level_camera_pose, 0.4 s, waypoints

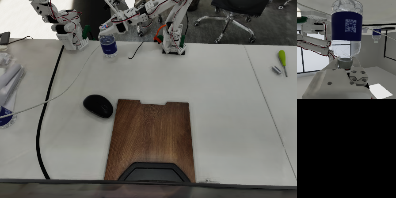R -169 320 482, -95 25 -16, 17 0 -99, 25. Camera 464, -1 86 52, 100 2 0
R458580370405525484517500401025

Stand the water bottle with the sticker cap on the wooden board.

R470580337421524444558500418010
